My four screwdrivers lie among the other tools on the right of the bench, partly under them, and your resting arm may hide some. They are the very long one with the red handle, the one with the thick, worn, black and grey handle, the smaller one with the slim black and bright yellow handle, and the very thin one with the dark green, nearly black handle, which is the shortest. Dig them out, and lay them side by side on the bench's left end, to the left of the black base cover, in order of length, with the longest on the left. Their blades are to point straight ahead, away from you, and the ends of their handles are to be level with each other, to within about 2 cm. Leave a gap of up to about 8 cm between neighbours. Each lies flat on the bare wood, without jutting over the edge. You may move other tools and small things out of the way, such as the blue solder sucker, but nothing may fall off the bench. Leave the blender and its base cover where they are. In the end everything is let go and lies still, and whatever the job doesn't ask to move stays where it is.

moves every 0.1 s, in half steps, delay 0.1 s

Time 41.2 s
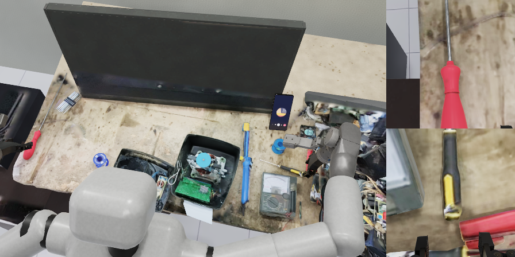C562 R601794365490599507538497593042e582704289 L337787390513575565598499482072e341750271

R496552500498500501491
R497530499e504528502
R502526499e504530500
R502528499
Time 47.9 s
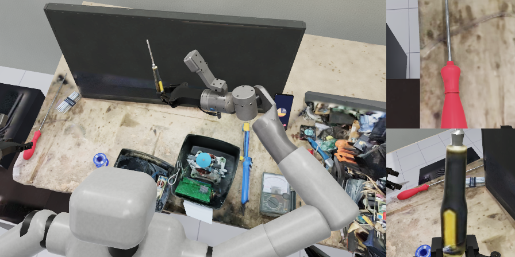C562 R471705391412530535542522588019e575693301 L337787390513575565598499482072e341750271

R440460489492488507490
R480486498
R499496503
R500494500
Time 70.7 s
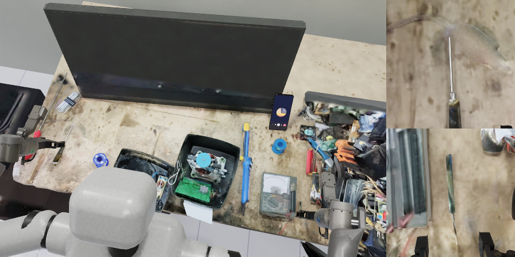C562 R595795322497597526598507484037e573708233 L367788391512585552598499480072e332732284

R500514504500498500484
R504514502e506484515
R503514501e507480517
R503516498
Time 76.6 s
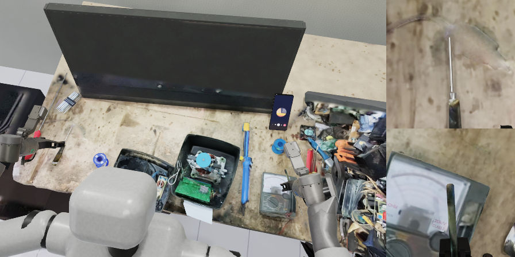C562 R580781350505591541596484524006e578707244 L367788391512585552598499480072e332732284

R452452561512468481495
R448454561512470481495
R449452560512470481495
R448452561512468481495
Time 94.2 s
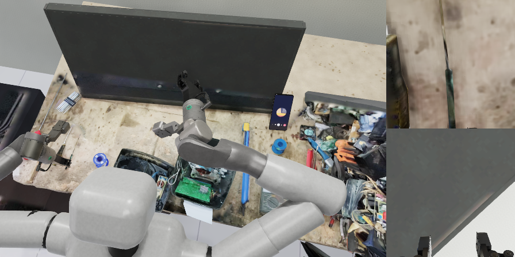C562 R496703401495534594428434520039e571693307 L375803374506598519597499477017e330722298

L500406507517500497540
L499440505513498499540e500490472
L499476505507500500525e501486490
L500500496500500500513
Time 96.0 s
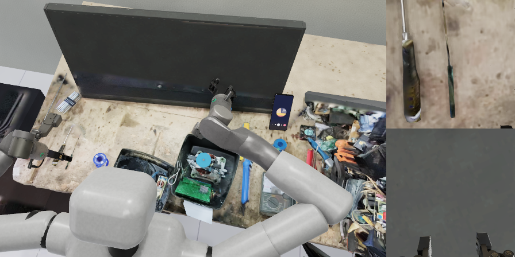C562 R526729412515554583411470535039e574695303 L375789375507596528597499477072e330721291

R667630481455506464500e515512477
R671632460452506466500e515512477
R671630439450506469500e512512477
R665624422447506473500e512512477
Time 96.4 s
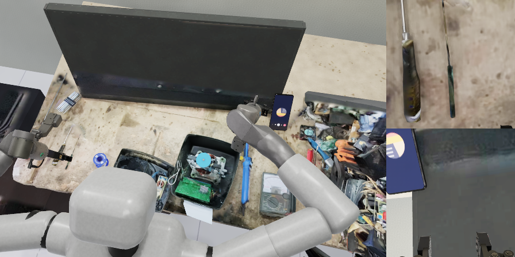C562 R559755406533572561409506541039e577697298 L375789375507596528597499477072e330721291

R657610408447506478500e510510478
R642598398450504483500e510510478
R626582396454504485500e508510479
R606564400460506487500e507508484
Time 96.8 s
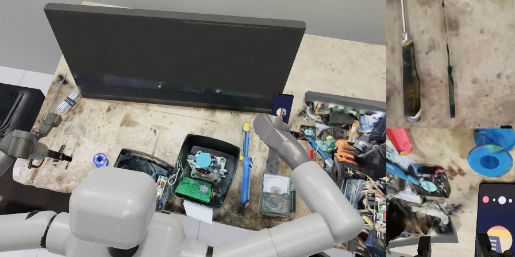C562 R588777388545583532413534535039e579699294 L375789375507596528597499477072e330721291

R585548415466504490500e505506488
R561534434475504494500e504506491
R537518460486502496500e503504494
R516506484495500499500e501500497
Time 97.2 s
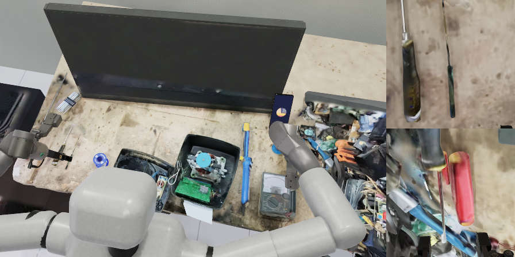C562 R604786371551585512416546529039e580700292 L375789375507596528597499477072e330721291

R507500496
hold
hold
hold
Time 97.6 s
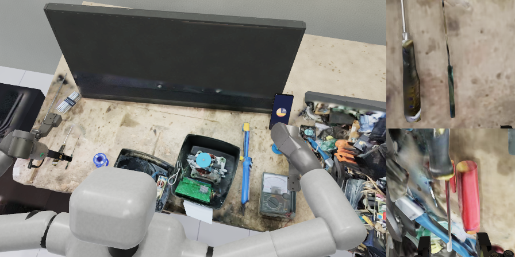C562 R604786371551585512416546529039e580700291 L375789375507596528597499477072e330721291

R505504501497502499479
R508508502496502500479
R505514501496502500485
R507514500496502500500e504524507
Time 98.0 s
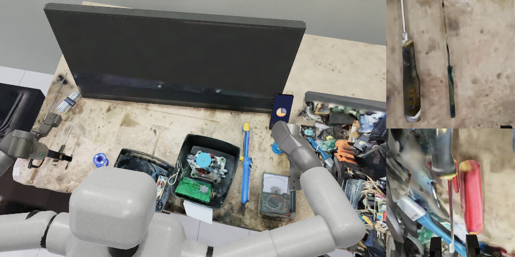C562 R606787371551585510416547529020e580701293 L375789375507596528597499477072e330721291

R503512501e506528503
R503514501
R505514501497502502500
R508514502
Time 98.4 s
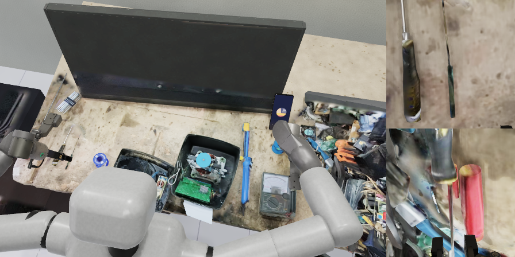C562 R607789371551586508417547529018e580704294 L375789375507596528597499477072e330721291

R506512503496500500500
R503510501
R504510502
R505512501498500501500
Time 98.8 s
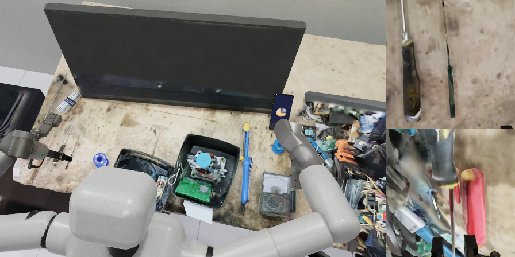C562 R608791372551586506416547528018e580704296 L375789375507596528597499477072e330721291

R507514500
R505512501498502501500
R503510501
R504510502e500514504
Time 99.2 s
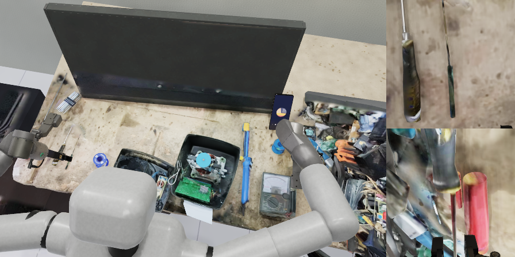C562 R609793372550586505416547529018e580705297 L375789375507596528597499477072e330721291

R505512501e500516504
R506516499
R506516499497500499500
R503510501
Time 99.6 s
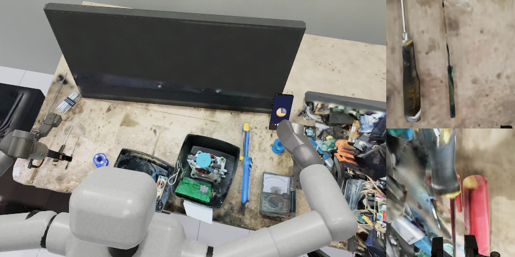C562 R611795372550586505416547529018e580707297 L375789375507596528597499477072e330721291

R504510502
R505512501
R507514500
R505514501
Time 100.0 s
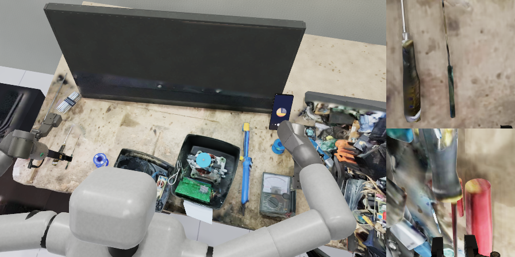C562 R612797372550586504416547528018e579707298 L375789375507596528597499477072e330721291

R503512501
R503512501
R504514500
R507514500
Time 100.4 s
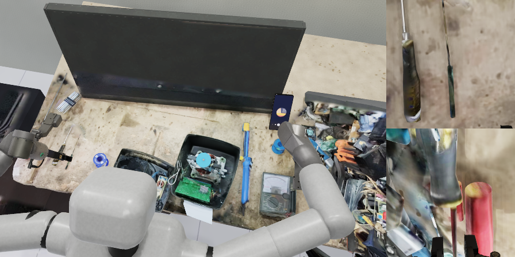C562 R613799373550586504416547528018e579708299 L375789375507596528597499477072e330721291

R507516500
R504512500
R502508499498500501482
R500502500498500501482
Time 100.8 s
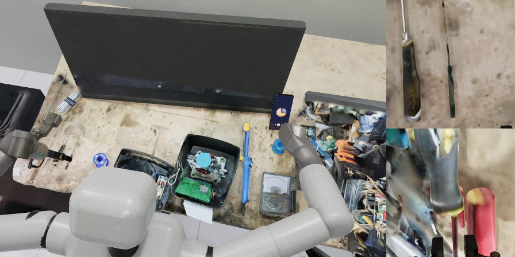C562 R614801373550587504416547529010e579709300 L375789375507596528597499477072e330721291

R500502500500500500491
hold
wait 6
R499498505
R496494514
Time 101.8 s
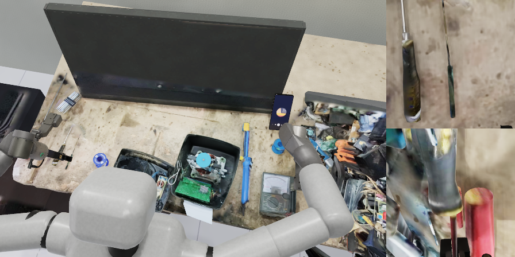C562 R614801373550587504416547528005e579709301 L375789375507596528597499477072e330721291

R495492519
R494492522
R494492522
R494492522
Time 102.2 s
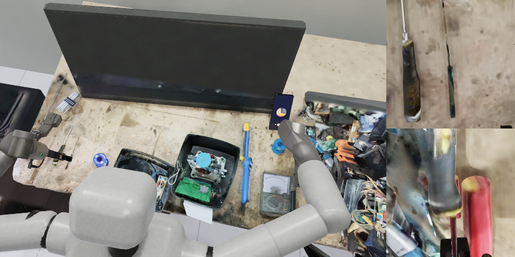C562 R614800376550586504417547529005e578709303 L375789375507596528597499477072e330721291

R494492522
R492492521
R492492521
R492492521
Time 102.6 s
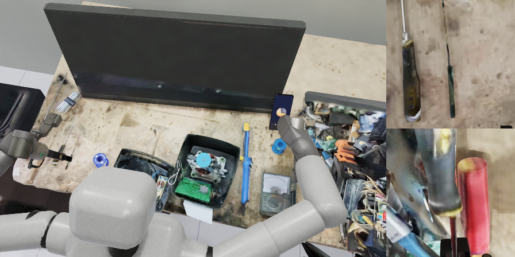C562 R613799380550586504417547529005e576709306 L375789375507596528597499477072e330721291

R494492522
R493494520
R494496513
R493496511
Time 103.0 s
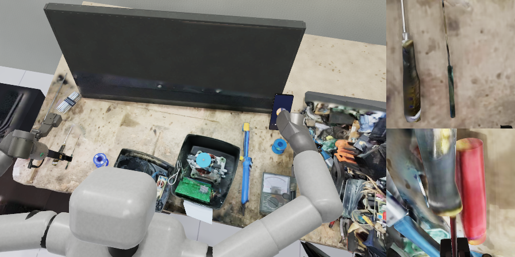C562 R613798383550586504417547529005e575709309 L375789375507596528597499477072e330721291

R494496513
R494494517
R494494517
R495496512
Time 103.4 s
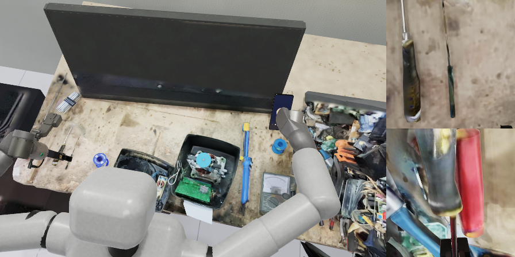C562 R613797385550586504417547529005e573709311 L375789375507596528597499477072e330721291

R494498506
R495500503
R495500503
R495498503
R495498503
R495498503
R495498503
R495498503
R498498504
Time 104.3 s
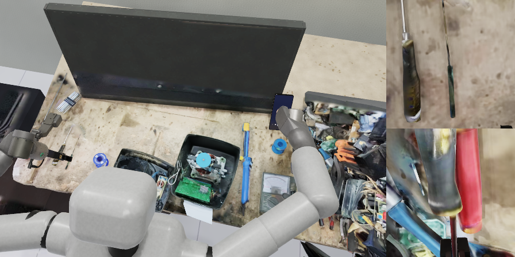C562 R612797386550586504417547529005e573709312 L375789375507596528597499477072e330721291

hold
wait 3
R493484504
R488470507
R474450511501500502496
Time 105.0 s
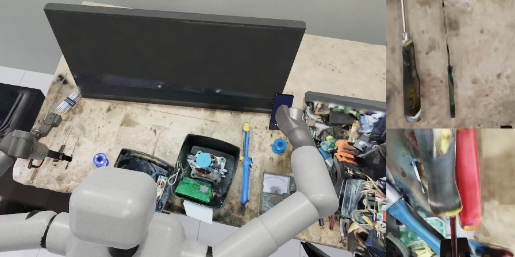C562 R611795386550587503416547529005e573708312 L375789375507596528597499477072e330721291

R462438511505500504496
R441426514510500508496
R427422510513500511496
R416422510515500514496
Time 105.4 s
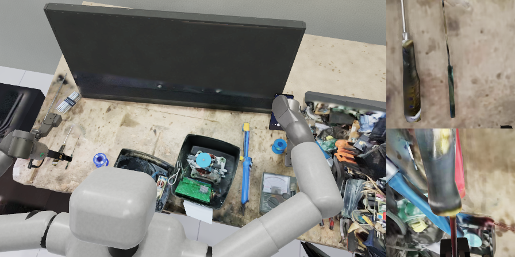C562 R602783388546589506415542531005e573702309 L375789375507596528597499477072e330721291

R411428506516500516496e502448468
R408432505518500515496e498450469
R410434502517500513496
R407438504518502515496
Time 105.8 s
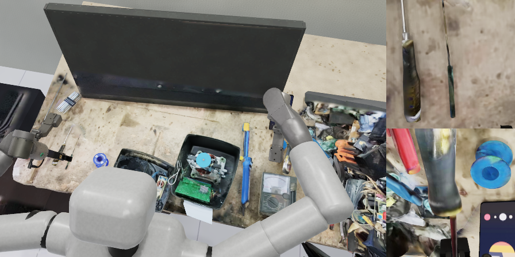C562 R581768389535592517411527535005e574692303 L375789375507596528597499477072e330721291

R404440503519502517496
R416448503515500514496
R429456502512500512496e493468483
R436462501512502512496e489466485
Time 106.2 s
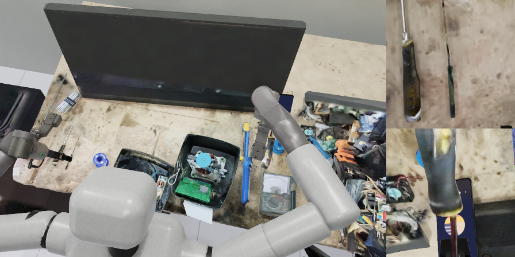C562 R565759389526593526409515539005e574688299 L375789375507596528597499477072e330721291

R462474499508500505496
R462476499508500505496
R446472499510502508496
R433464500512502512496
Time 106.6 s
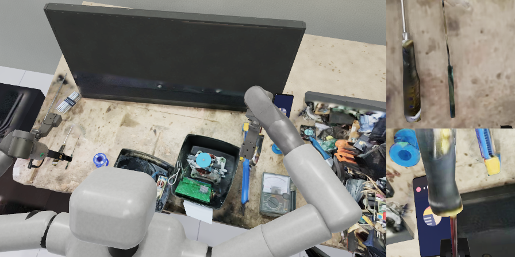C562 R556754389521593531409507540005e572684297 L375789375507596528597499477072e330721291

R459476501509500507496
R459476501509500507496e490478492
R446472499511502510496e487472489
R434462499511502510496
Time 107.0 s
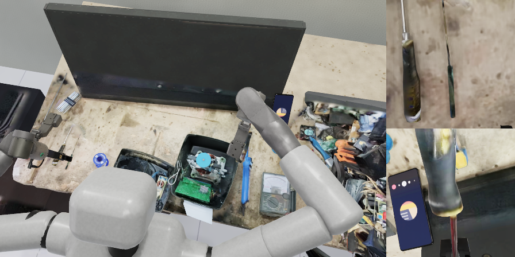C562 R545748390515591537409498541005e571681295 L375789375507596528597499477072e330721291

R462478499506502506496
R459478501508500505496
R446472499510502508496
R432462498512500512496
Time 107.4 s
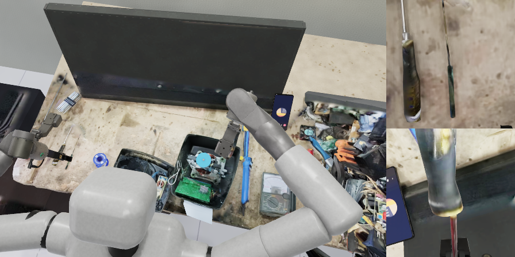C562 R535743390511590542410491542005e569678294 L375789375507596528597499477072e330721291

R458476499507500508496
R458478499509502507496e487480494
R444472500510502508496e483476494
R433464497511502510496
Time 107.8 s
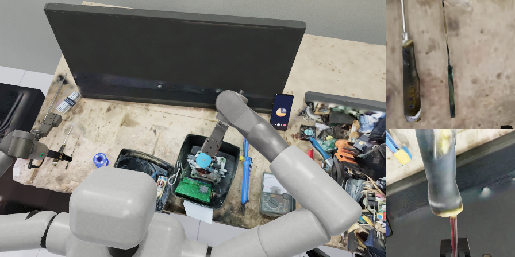C562 R525737390506588548411483542005e568675294 L375789375507596528597499477072e330721291

R460476498507502508496
R460476498509500507496
R446470499510502508496
R432464498511502510496
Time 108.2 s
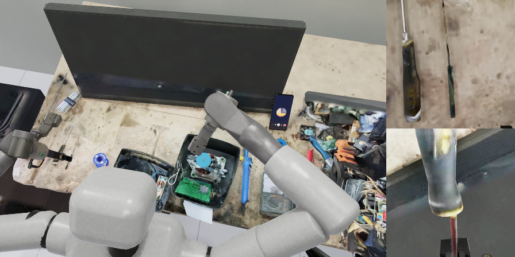C562 R515732390501585553413475542005e565672293 L375789375507596528597499477072e330721291

R458478499508500505496
R460478498508500505496
R448470498510504508496
R432460496512502512496
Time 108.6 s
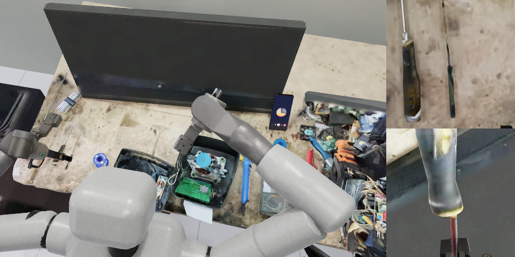C562 R505727389498581558415468542005e562669294 L375789375507596528597499477072e330721291

R459476497507500508496
R445468497510502508496
R420452498512506512496
R401436493514504512496
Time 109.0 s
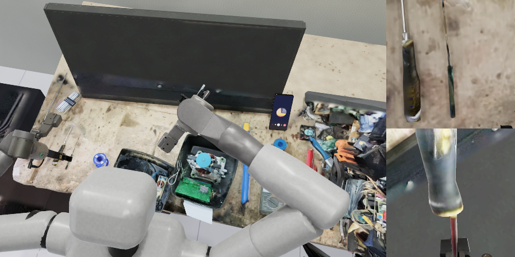C562 R493720389494577563419459542005e559666295 L375789375507596528597499477072e330721291

R405434493515506514496e462480522
R444458496510504508496e481494518
R478490499
hold
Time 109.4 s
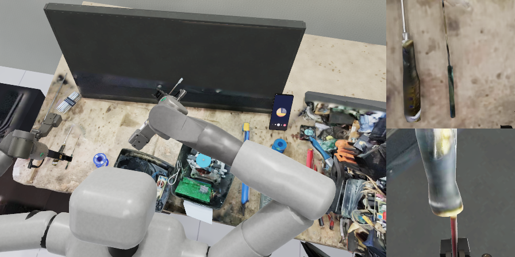C562 R479710388490571569423451540005e552662298 L375789375507596528597499477072e330721291

hold
hold
L512492509501502497500e499498510
L549472532505510488500e499498531
L599442558510520473500e501496557
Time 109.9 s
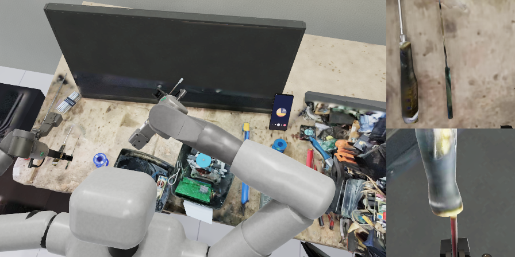C562 R479710388491572569423451540005e552663299 L378788376510595528597497476072e330721293

L649406572516528460500e504494579
L686372572519536449500e509494594
L713342551518544443500e518494605
L722312523517550439500e528492611
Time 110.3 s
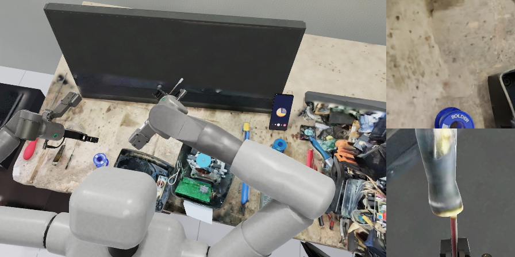C562 R479710388491572569423451540005e552663299 L410768388544584531584472454072e332720308

L713298488516552440500e537492606
L685304456512552442500e540496595
L647322439509548448500e539496579
L601358443504538460500e533496560
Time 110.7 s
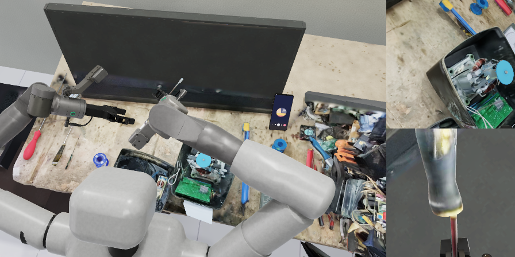C562 R479710388491572569423451540005e552663299 L454725382586550511540448424072e339718329

L558410461502524476500e522498538
L521462485501508490500e509500516
L505490497
hold
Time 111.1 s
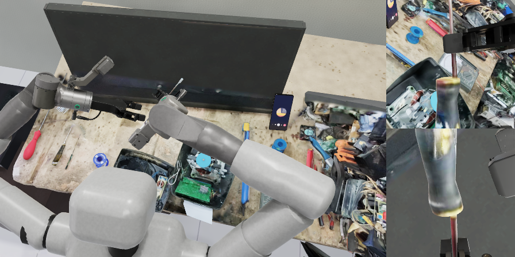C562 R479710388491572569423451540005e552663299 L461714377591541502526445421072e342718335

hold
hold
L505508497502500499478
L511514496503500498478
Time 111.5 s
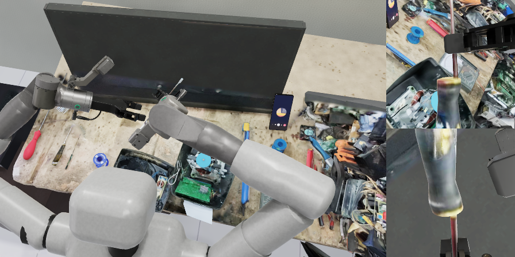C562 R479710388491572569423451540005e552663299 L461714377591541503527445421069e342718335

L512518493501502497485
L510518494501502497500
L509516495
L509514495501500497500e495494491
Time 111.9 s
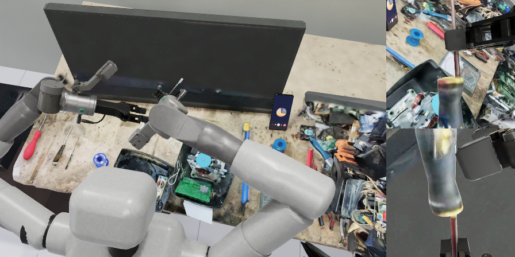C562 R479710388491572569423451540005e552663299 L463717377592539503525446420051e342719334

L507510496e495492491
L503510498
L505508497
L505510497502500499500
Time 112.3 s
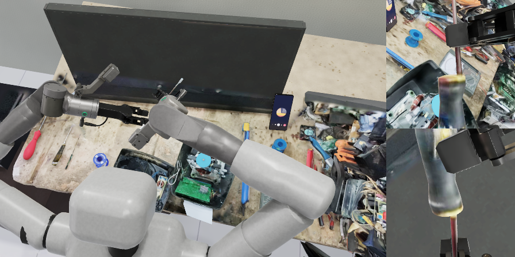C562 R479710388491572569423451540005e552663299 L465719376592538503525446419051e341719334

L505510497
L505510497
L505510497502500499500
L505510497
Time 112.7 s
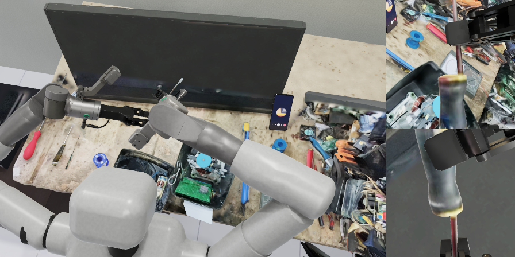C562 R479710388491572569423451540005e552663299 L466721376593538504525447419051e341719333

L504510495
L505510497
L505510497501502497500
L505510497
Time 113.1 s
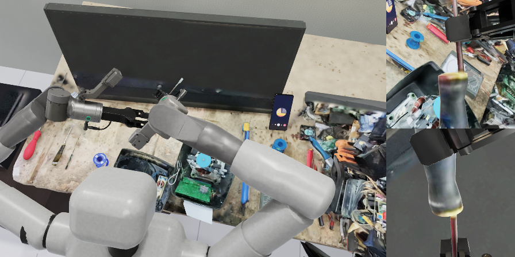C562 R479710388491572569423451540005e552663299 L467722375593537504524448418051e341720333

L503510498
L503510498
L503506498
L502504496500500500460
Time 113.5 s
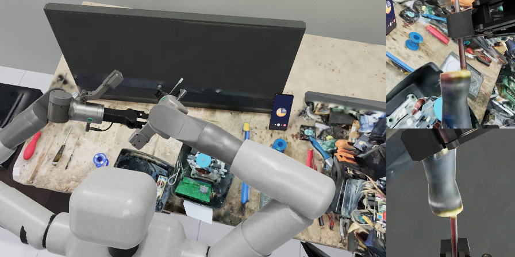C562 R479710388491572569423451540005e552663299 L467724375593536504524448418051e341720333

L501502497500500500460
L500502500500500500461
L500502500500500500473
L500502500500500500473
